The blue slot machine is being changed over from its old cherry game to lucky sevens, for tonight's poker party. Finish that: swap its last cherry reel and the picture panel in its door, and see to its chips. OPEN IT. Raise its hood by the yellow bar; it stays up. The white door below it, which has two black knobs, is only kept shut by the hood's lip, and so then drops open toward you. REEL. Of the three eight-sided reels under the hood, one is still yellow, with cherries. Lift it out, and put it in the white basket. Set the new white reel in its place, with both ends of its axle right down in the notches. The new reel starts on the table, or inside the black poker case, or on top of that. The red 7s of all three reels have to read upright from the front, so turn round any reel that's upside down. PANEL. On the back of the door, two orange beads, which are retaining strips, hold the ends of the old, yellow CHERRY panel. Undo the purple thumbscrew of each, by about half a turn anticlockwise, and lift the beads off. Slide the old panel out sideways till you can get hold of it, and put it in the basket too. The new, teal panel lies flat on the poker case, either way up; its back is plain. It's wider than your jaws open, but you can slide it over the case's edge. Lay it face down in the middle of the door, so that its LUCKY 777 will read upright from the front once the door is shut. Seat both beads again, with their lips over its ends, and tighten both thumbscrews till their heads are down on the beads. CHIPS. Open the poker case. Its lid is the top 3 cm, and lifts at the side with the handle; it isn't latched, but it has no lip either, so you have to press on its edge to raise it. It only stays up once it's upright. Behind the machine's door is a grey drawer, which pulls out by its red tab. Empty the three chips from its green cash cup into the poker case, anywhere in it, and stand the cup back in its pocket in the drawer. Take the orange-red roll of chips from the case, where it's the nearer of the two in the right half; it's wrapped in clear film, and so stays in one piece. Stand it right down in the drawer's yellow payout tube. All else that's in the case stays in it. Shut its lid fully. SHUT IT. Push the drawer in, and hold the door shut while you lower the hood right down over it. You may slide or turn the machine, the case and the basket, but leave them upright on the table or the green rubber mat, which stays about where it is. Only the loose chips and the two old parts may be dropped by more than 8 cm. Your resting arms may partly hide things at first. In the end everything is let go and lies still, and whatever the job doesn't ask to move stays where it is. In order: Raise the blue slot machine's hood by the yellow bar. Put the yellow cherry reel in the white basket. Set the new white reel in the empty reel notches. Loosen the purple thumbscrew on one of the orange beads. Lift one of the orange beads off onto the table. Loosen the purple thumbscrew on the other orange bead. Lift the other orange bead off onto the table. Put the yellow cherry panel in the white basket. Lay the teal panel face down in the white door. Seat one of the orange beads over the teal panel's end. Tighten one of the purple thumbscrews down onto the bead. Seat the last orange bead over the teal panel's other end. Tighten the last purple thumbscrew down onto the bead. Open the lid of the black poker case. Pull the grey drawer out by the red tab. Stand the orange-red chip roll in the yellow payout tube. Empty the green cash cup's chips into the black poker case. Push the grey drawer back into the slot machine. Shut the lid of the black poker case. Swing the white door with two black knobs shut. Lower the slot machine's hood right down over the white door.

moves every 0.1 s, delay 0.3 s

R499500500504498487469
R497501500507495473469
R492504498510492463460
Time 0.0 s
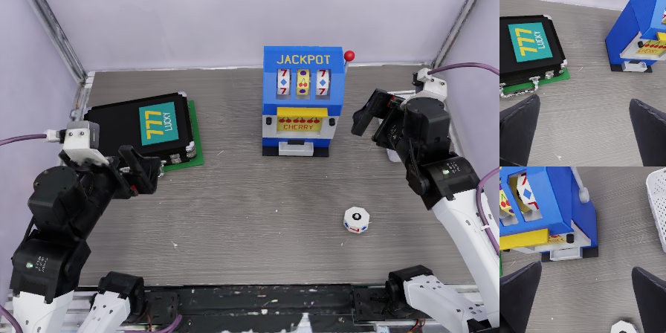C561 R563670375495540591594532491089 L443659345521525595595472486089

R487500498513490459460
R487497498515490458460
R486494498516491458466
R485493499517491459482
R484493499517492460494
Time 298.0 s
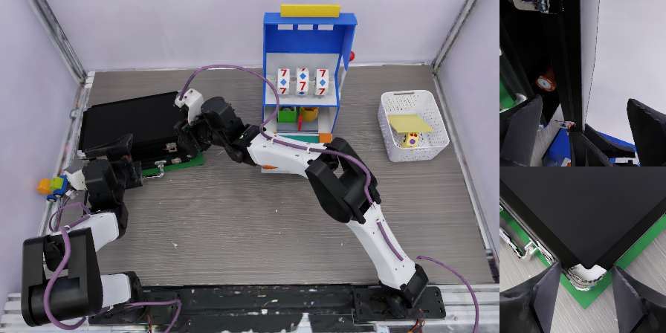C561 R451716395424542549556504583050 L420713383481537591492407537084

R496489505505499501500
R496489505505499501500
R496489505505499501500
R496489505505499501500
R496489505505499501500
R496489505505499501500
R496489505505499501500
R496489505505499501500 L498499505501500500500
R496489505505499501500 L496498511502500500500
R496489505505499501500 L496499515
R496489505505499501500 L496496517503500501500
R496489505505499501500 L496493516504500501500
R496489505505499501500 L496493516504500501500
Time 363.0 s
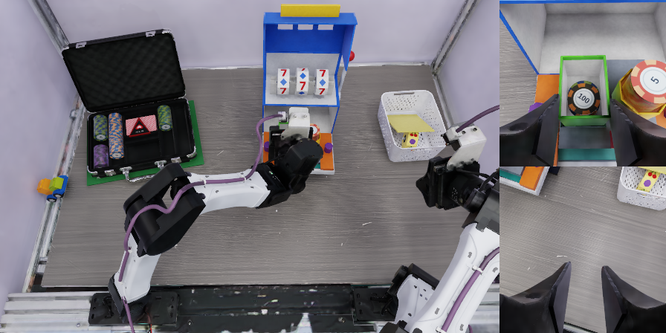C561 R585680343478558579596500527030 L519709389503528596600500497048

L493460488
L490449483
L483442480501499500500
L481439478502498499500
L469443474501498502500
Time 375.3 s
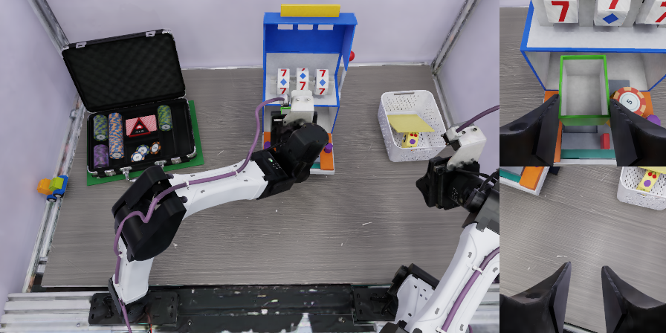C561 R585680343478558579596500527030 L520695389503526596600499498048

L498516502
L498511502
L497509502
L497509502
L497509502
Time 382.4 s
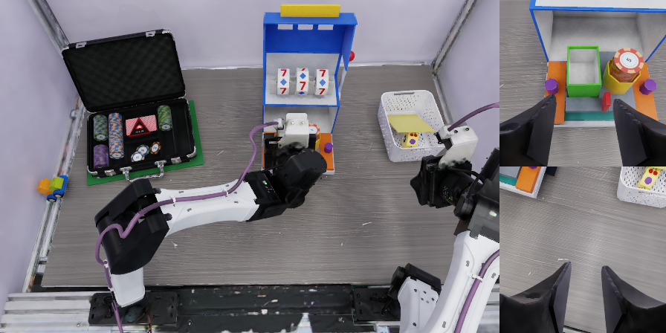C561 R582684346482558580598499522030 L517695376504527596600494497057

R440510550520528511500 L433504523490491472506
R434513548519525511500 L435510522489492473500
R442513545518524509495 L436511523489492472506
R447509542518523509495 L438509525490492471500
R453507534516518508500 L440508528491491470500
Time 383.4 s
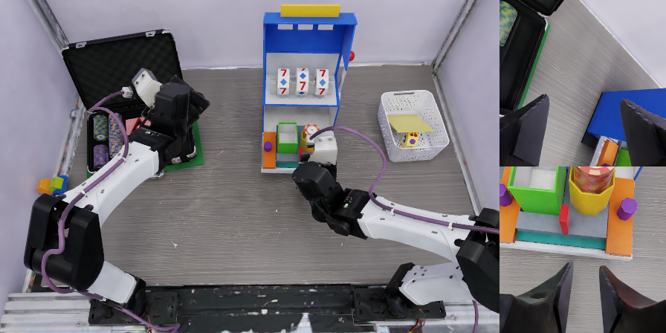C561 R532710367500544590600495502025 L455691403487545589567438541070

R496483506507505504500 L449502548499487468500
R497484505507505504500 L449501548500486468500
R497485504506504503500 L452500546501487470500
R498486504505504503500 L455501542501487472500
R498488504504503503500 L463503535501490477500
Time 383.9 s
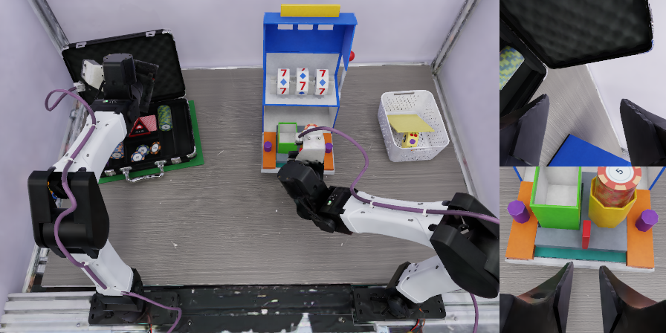C561 R527710371502540592600497499025 L429689422483550585529420553070

R499491503503503502500 L470503529501492480500
R500496501 L479503522501495486500
L485502517501497490500
L493503511500500494500
R500502500 L499505506500501496500
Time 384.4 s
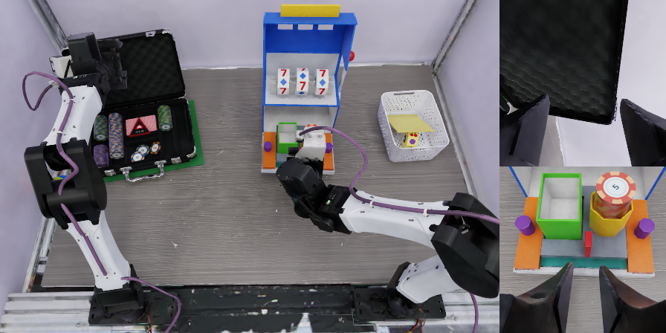C561 R526707372504535593600500496025 L410687438480552583496415552070

R500502500 L502506503499502497500
L502507502499502497500
L502507502499503498500
L502506503500503498500
L501505502
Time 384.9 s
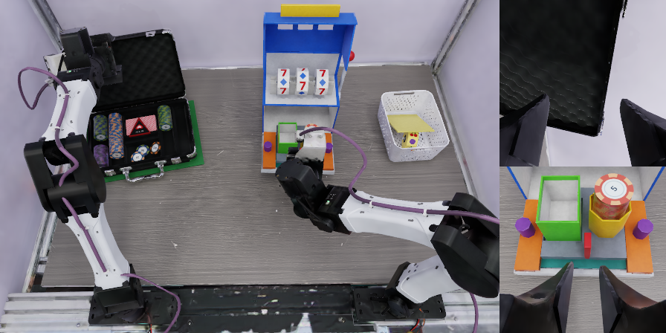C561 R526706372505535594600500495025 L407687441480552583490415551070

L500503502
hold
L500498501
L500498501
L500498501
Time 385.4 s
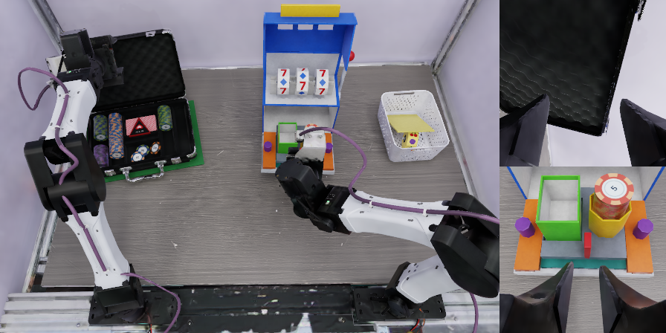C561 R526706372505535594600500495025 L407689441483554582489416553070

L500498501
L500498501
hold
hold
hold
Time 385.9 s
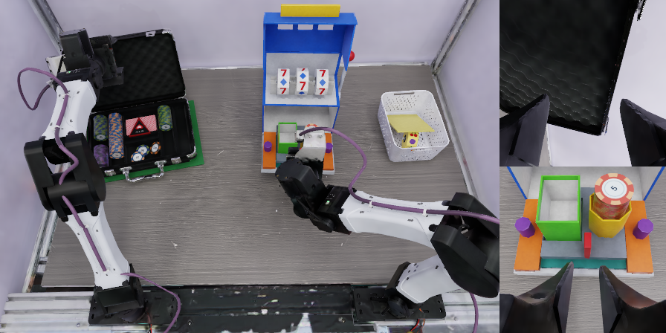C561 R526706372505535594600500495025 L407689441483553583489415552070

hold
hold
R499503509501499500500
R498505518501498501500
R498508524
R501508528
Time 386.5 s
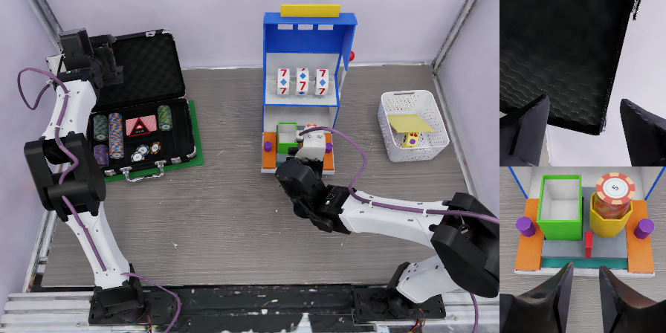C561 R526707372504535594600500496025 L407688441483553583489415552070

R501506525502500501500
R501505521
R500500514
R499496509503500501500
R499494506503500501500
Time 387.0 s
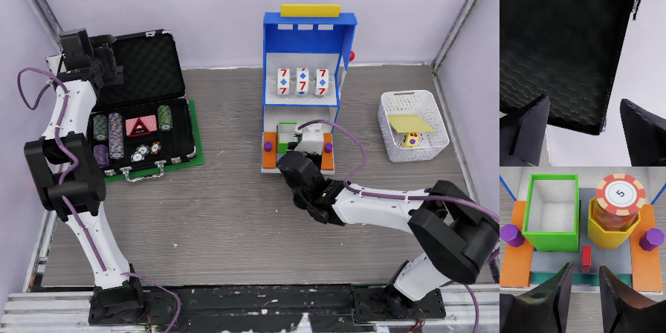C561 R527713379505537593600499496025 L407688441483553583489415552070

R500494504
R500495504
R500495503
R500496503
R501497502
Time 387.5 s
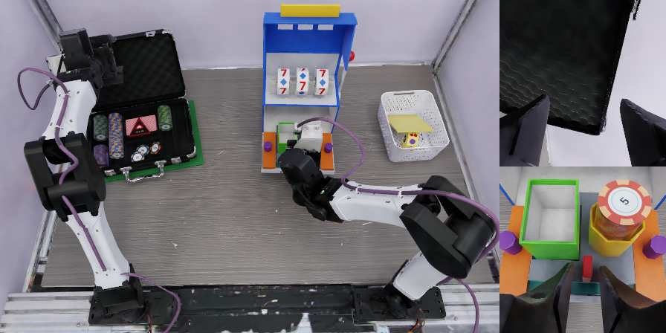C561 R527714381504537593600499496025 L407688441483553583489415552070

R501498502
R502499501
hold
R501500500500500500494
R500500500500500500494
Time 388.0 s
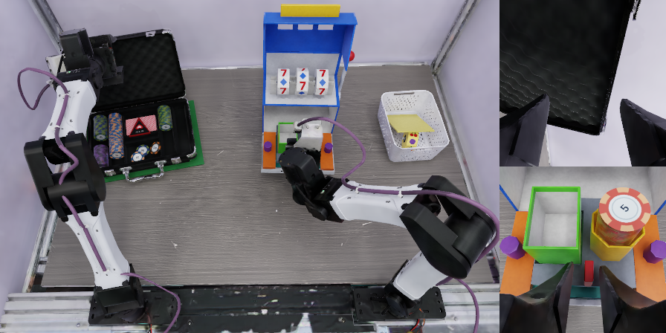C561 R526712382504535594600500496025 L407688441483553583489415552070

R500500500500500500488
R500500499500500500489
R500500499500500500490
R500500499500500500493
R499500499500500500495
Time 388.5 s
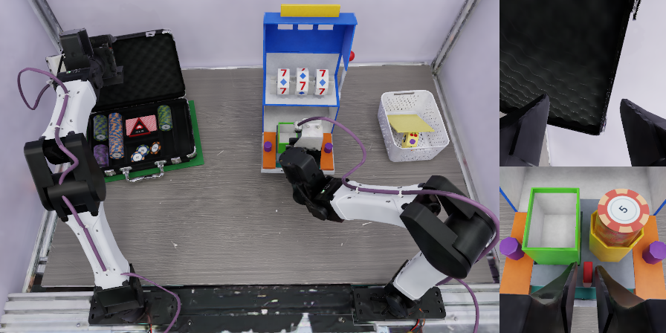C561 R527712382504535594600500496014 L407688441483553583489415552070

R499501499500500500495
R499500499500500501495
R498500509500498500504
R497500519500497500500
R497499528
R497499534
R498500534
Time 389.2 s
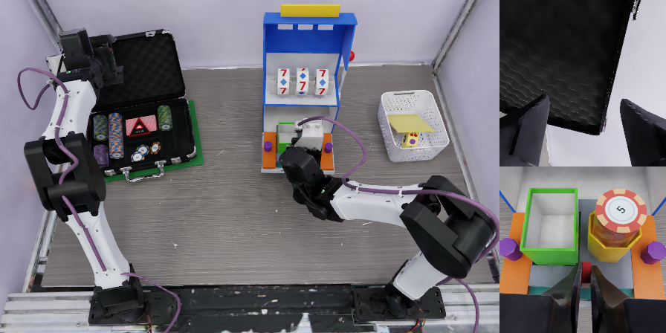C561 R527712382504535594600499495008 L407688441483553583489415552070

R498500533
R498500532
R498500531499498500500
R499500528
R499501524
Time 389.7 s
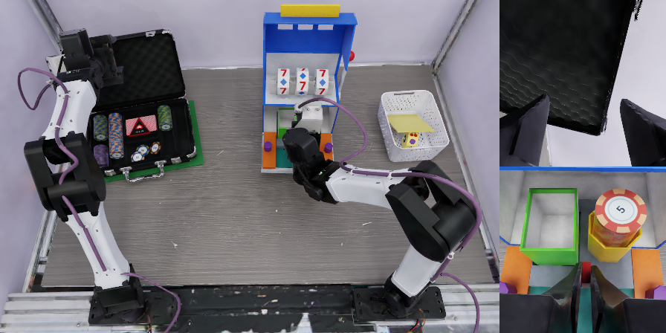C561 R527712395504535594600500495008 L407688441483553583489415552070

R499500519500499500500
R499500517
R499500512
R499500507
R499500504
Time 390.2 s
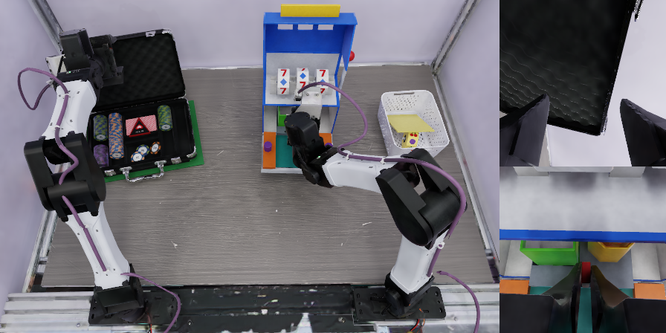C561 R528712404504535594600500495008 L407688441483553583489415552070

R499500503
R499501503
R499501503
R499500503
R499501502
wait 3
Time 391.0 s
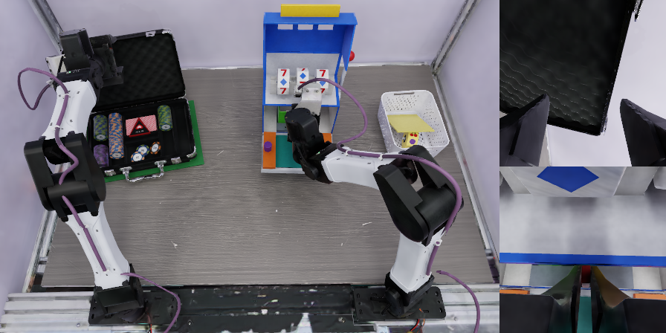C561 R528712406504535594600500495008 L407688441483553583489415552070

R499500500500500500517
R500500500500500500517
R500500500500500500514
hold
hold
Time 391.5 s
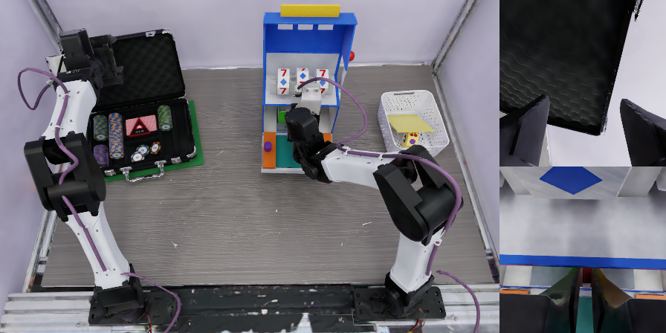C561 R528712407503535593600500496016 L407688441483553583489415552070

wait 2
R501497487500502500500
R501494476500503500500
R502492462499504500500
R504490452499504500500
R503491443499503500500
R505495439499504500500
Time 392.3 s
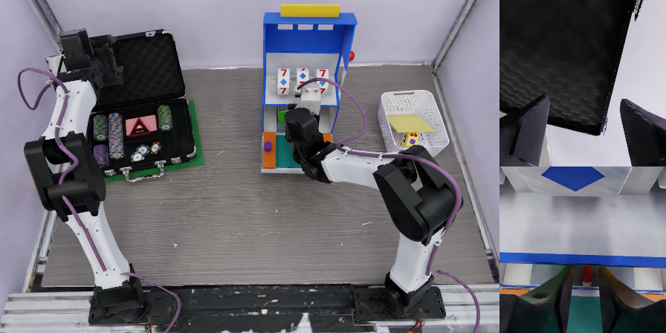C561 R528712406504535593600500496024 L407688441483553583489415552070

R506502441497504499500
R506505446497503498500
R506507458497503498500
R507509466497502498500
R508509477497502498500
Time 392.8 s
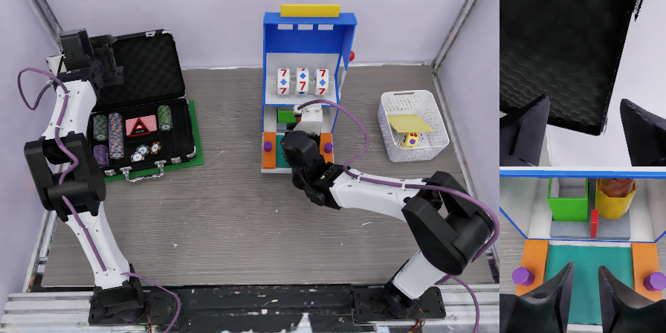C561 R525706387502533594600502497024 L407688441483553583489415552070

R509510483498502497500
R510510487498503497500
R509510488498502497500
R508509489498502498500
R508509490498502498500
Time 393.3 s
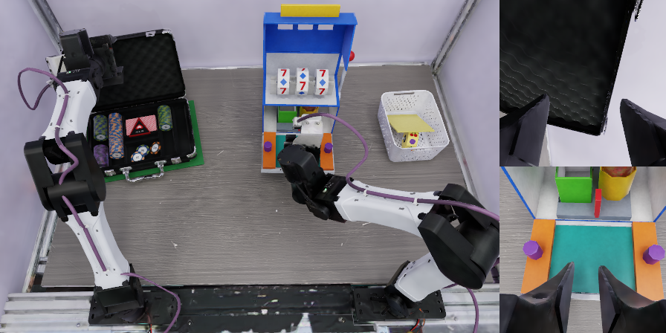C561 R524705379501534594600502498024 L407688441483553583489415552070

R507507491498502498500
R505504495
R503502497
R502501499
hold
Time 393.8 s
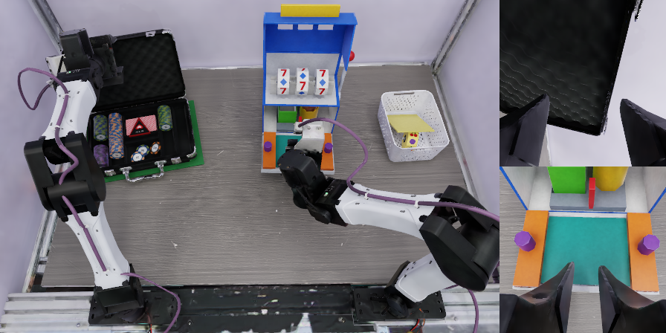C561 R526707377503535594600500496024 L407688441483553583489415552070

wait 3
L498502508499500500500
L497504515
L495504524498500500500
L494505530
L494510528496500499500
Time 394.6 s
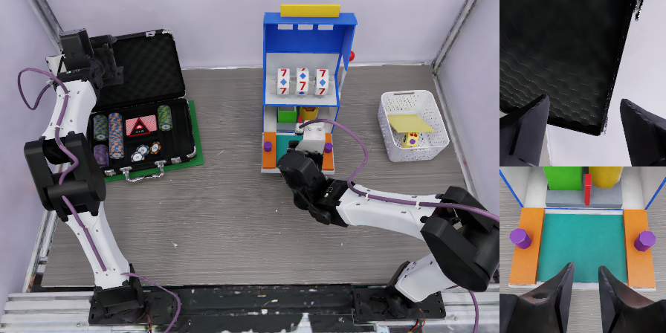C561 R527707377505535593600500495024 L407688441483553583489415552070

L495514523493500498500
L496519516490500498500
L498522511488499497500
L498524506488499497500
L499523505489499497500
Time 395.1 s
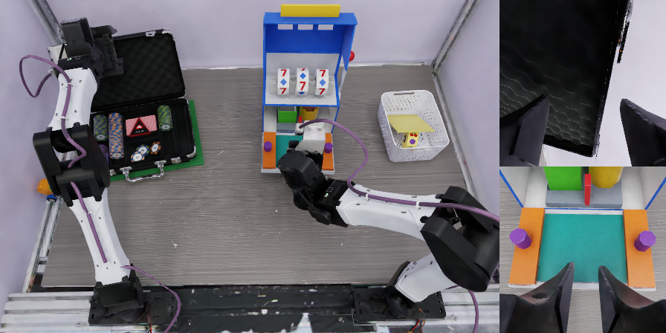C561 R527707377505535593600500495024 L405690451483555582489417554070

L499520502490499498500
L500517500492500498500
L500516498493499498500
L500518497494499498500
L500513499496499499500
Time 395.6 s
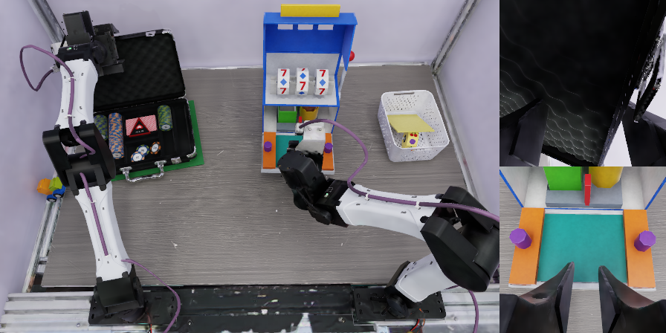C561 R527707377505535593600500495024 L405695454485564576488423562070

L499510500497499499500
L500509495496499499500
L501508490495499498500
L502508486494499498500
L503506482493499498500
L505505477491499498500
L505504475490499498500
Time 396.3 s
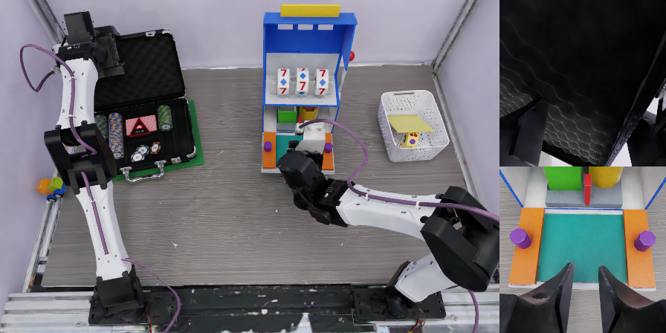C561 R527707377505535593600500495024 L405697453485566574487425565071

L505504472490499497500
L505504471490499497500
L505504470490499497500
L506504471490499497500
L506504470490499498500
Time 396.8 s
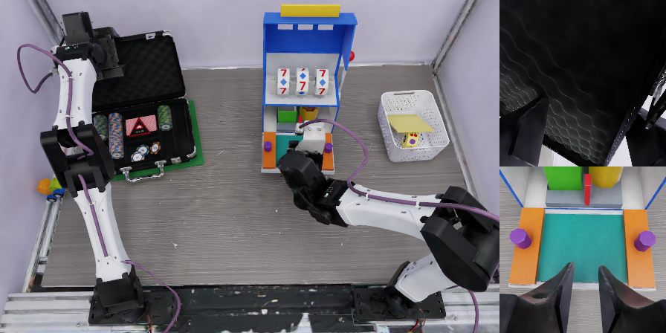C561 R527707377505535593600500495024 L406695449485568572487426566071

L506503469490499498500
L506503467491499498500
L506502466492499498500
L506501465493499498500
L506501466494499498500
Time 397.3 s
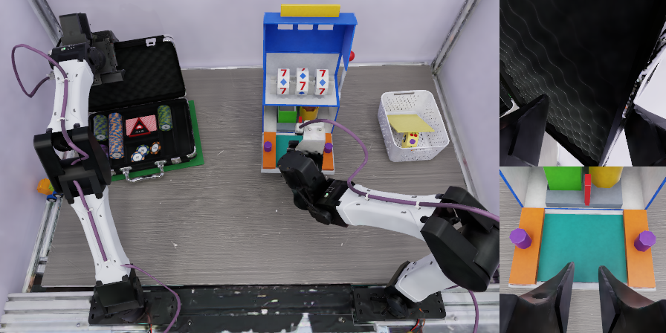C561 R527707377505535593600500495024 L407693443486571569486429569071

L506501468495499499494
L506501469496499499494
L505500471497499499493
L504500474
L502495484
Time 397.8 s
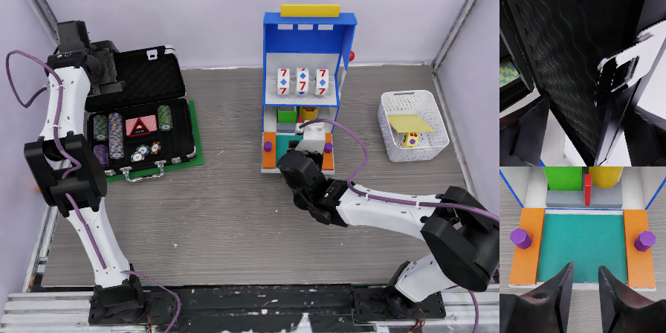C561 R527707377505535593600500495024 L409692432487574565485433573070

L501491493
L499487501503499500500
L499489502
L499489502
L499489502
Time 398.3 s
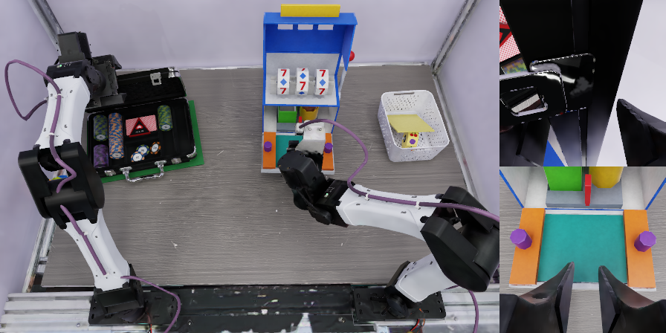C561 R527707377505535593600500495024 L411695422488578561485438577064

L499490502
L499490502
L499490502
L499490502
L500490502
L500491502
L500493501
L499497501
hold
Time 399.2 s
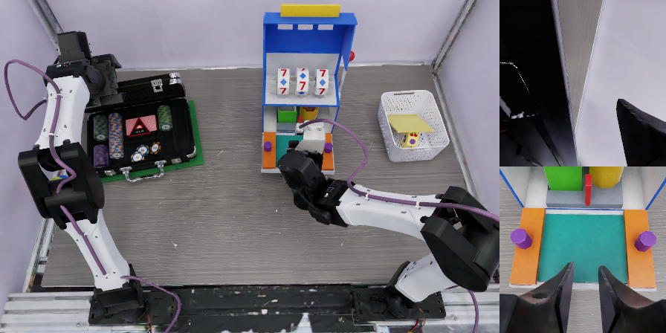C561 R527707377504535593600500495024 L411694423488578562484437576064

L500502500
L500502500
L500502500
L499502500
L500502500
L500502500
L500502500
hold
L500502500
L502501493502500501495
L503500485504500501495
L505501476509500502490
L505501471514500503493
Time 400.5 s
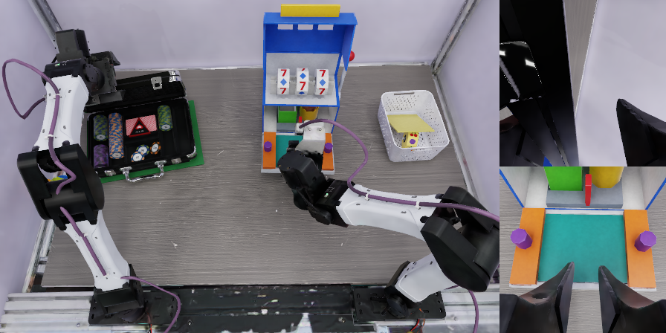C561 R527707377504535593600500495024 L411692423487577563484436575063

L506504472520500505490
L505507475525500506494
L504512479527500506495
L503514481528500506500
L503514484529500506500
